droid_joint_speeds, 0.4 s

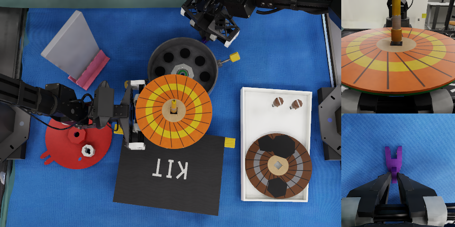R joints -33 31 4 -2 55 95, 245 -89 25, 1 0 -100, -63 -78 0, 7. L joints 0 21 51 -1 -78 0, -1 3 137, 1 -100 1, -100 -1 1, 7. Camera -141 -7 792, 21 2 -98, 1 -100 -2

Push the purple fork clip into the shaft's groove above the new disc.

[0.01, 0.00, 0.00, 0.00, 0.00, 0.01, 0.71, 0.00, 0.00, 0.00, 0.00, 0.00, 0.00, 1.00]
